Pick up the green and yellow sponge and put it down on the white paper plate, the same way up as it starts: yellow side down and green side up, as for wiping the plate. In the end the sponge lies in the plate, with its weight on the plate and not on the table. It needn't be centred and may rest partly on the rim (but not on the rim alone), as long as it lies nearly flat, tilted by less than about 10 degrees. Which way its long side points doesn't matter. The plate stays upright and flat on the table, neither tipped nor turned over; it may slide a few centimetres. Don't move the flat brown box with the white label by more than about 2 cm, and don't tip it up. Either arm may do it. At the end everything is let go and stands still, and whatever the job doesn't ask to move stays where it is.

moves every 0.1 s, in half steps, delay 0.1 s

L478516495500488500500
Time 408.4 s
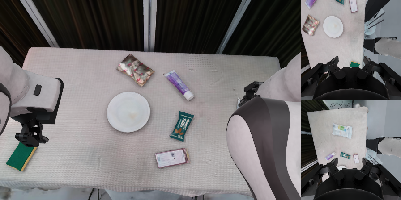C568 R558632288500600505494505400085e552551166 L435638289500600496495496400085e427550174

L456532491500474500500
L422558485502456501500
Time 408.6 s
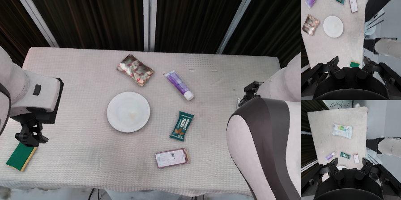C568 R558632288500600505494505400085e552551166 L434639289500600496498496400085e428550174

L396582479502442501500
L381598473501434503500
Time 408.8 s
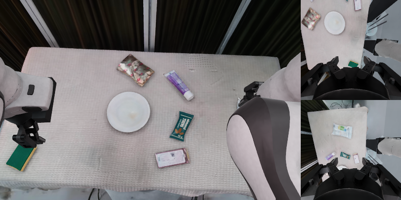C568 R558632288500600505494505400085e552551166 L427643289501600497511497401085e429550174

L377604467501430503500
L381606468501428503500
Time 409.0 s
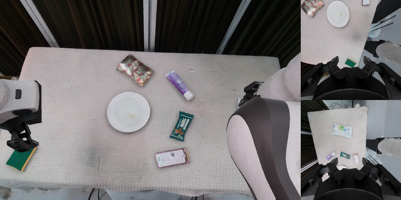C568 R558632288500600505494505400085e552551166 L418650287501600498529498404085e432550175

L384608472499428502500
L387612475499428502500
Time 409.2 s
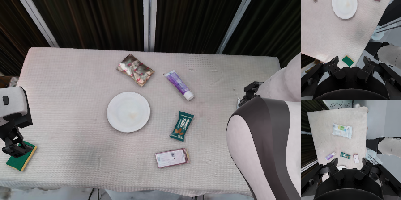C568 R558632288500600505494505400085e552551166 L409657285501600500546499411085e434550177

L389616476497430503500
L393624477495430502500
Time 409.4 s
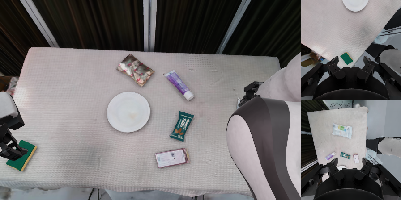C568 R558632288500600505494505400085e552551166 L401664283501600502562501421085e435548182

L397628477496430500500
L413630481494434500500
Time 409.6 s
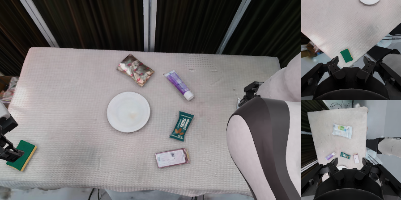C568 R558632288500600505494505400085e552551166 L393672282500600503575502434085e434545190

L425630482494438500500
L449614488494450500500
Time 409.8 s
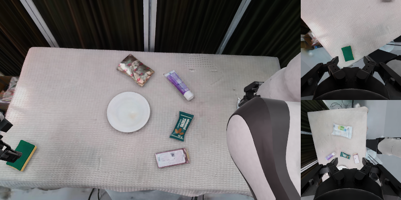C568 R558632288500600505494505400085e552551166 L387680281500600503585502447085e430543200

L469596491494462500500
L484562496494476498500
